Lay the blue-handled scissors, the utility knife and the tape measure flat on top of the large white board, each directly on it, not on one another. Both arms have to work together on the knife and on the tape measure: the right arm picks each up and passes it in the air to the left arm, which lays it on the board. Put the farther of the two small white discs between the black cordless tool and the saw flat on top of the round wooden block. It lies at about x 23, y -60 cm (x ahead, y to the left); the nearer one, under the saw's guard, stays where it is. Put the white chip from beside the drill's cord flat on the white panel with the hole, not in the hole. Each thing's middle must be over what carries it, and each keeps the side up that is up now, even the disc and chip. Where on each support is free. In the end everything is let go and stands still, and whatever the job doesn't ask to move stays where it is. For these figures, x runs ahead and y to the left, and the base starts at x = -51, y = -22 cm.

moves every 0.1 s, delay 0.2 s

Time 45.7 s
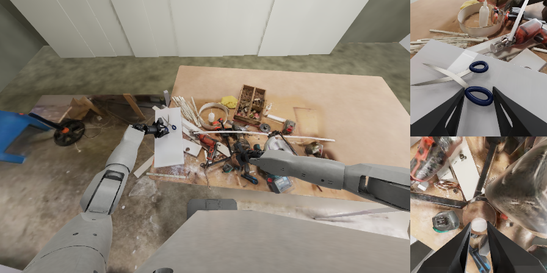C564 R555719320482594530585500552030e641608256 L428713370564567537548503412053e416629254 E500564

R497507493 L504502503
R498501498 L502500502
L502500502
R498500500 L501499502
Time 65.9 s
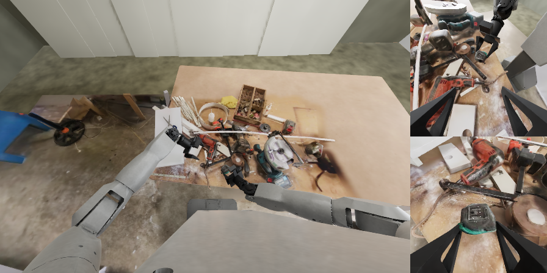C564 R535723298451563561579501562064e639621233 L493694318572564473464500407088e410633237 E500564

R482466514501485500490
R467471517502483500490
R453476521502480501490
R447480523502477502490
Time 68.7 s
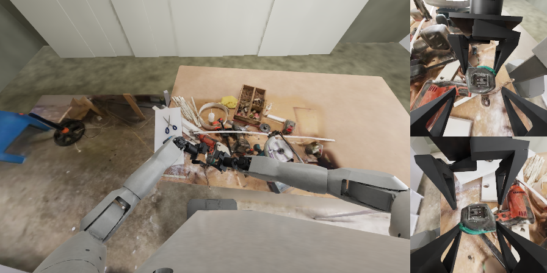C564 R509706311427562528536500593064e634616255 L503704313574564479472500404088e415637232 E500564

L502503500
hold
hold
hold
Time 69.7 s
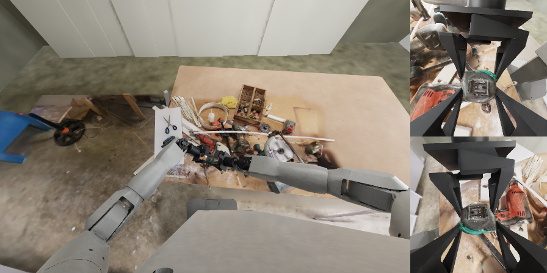C564 R510706312428562529537499593064e634616255 L506706313574564479473500404060e418638232 E500564

L500500501500500500480
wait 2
R499500499500500501526
R499500500500500501526 L500501500
R507495498500500500521 L500500500
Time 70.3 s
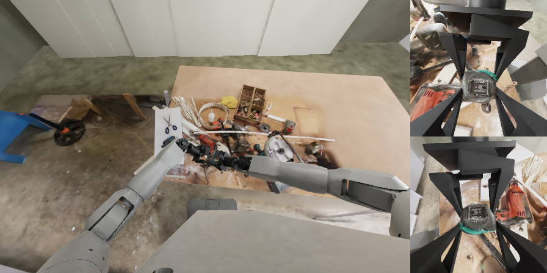C564 R510705311427562529537499593066e634616255 L506706313574564479473500404060e418638232 E500564

R517492496
R518491494502500498500 L491497502
R522497495504500496500e515493487 L481496504
R515503498512498491500e507498490 L468497507500494500490
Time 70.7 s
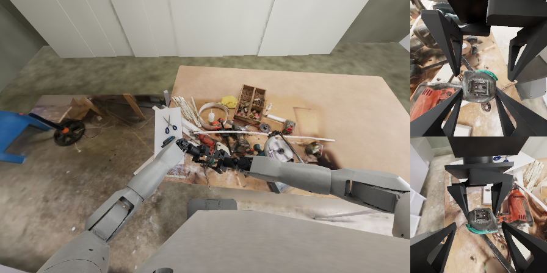C564 R509701309425560528535500594088e636615254 L505707313574565479473500404060e417638231 E500564

R507507497518496488500 L459499509501489501490
R501511494520494487500 L450503506500481502490
R496510496521493487500 L444507501499476502490
R494510500522493487500 L440509498499474502490
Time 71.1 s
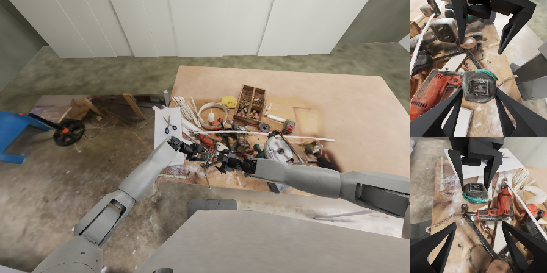C564 R516701310432563537529476593088e639613252 L493704317576565489484502401060e411636227 E500564

R493510503522493487500e488515495 L439511496499474502490
R492511503522494487500e486518491 L441509497499474501490
R494516498521495488500 L443508498499474501490
R494520491519493487500 L446508498499475501490
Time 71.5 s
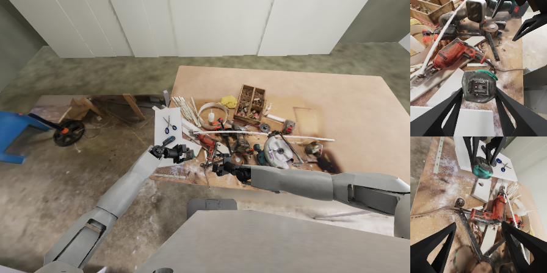C564 R513703311438560551512443582088e636616252 L469707320573566518522502403060e402632212 E500564

R494518496520493486500 L449507498500475501490
R494513503522494487500e484518490 L457507497500479501490
R493511505523493488500e483520486 L465506497499483500490
R495514500521494488500 L478508497499488500490
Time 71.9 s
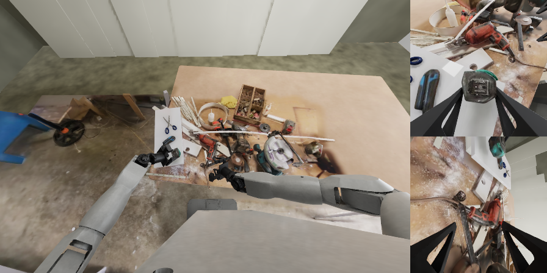C564 R510710309444554563489420558088e629622251 L443709322557568546559505420060e399630198 E500564

R496523490517494488500 L485509500500491500490
R496520493509497494500 L493512500500496500490
R497516501503500499500e489515482 L497513500
R499508504e494511483 L499508500
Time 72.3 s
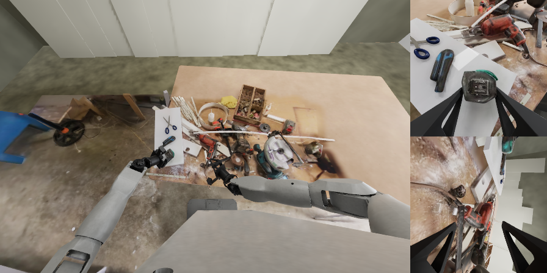C564 R509715308445545570474411537088e624626249 L437712321552568552568504427060e401630194 E500564

R502506499 L500501503
R502508490 L500500503
R502505495 L500500502
R502503499 L501500502
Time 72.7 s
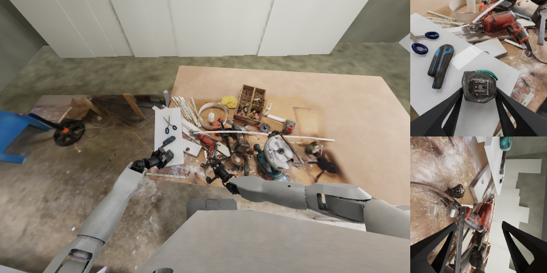C564 R508716311446543572475410535088e622629246 L436714321552568552569503428060e402630194 E500564

R502503499 L500500502
R502502500
hold
hold
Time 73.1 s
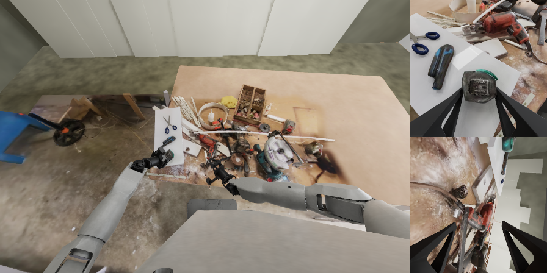C564 R508717310446544572474410535088e622629245 L436714321552568552569503428060e402631194 E500564

hold
R502504499 L500500500500500500518
R505508499501500499500 L499500500500500500518
R504512501 L499501500500500500515
R501513502e493509489
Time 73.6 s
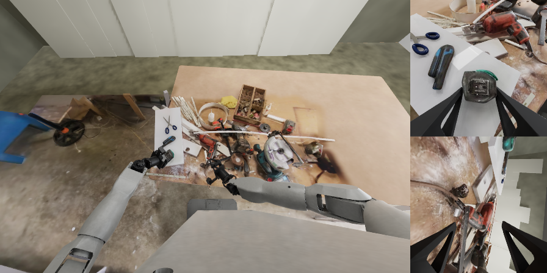C564 R510718310446544572474410535088e621630244 L436714321552568553569504428075e402631194 E500564

R495508505e491509489 L498494498
R493506504 L497488496
R490505503 L496481495
R491503509 L493480491
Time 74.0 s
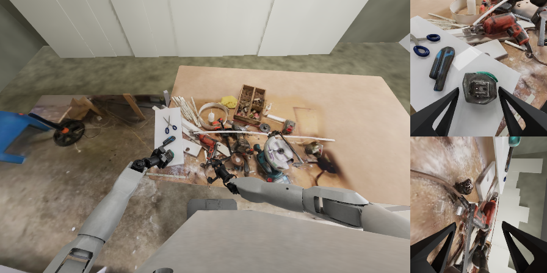C564 R510722311446544572473410534088e619632242 L437711322552567553569504428076e401630193 E500564

R491502510 L493479489
R492502511 L495478488
R492502510 L497477485
R493501509 L498477484
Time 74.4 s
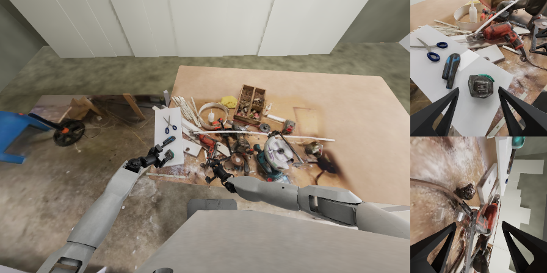C564 R507724313446544572473410534088e616633243 L435703320551567554569505428076e398627190 E500564

R494501507e493504498 L498481484
R496500505e495504496 L499491489
R497501503 L499493490
R497503499 L499492491
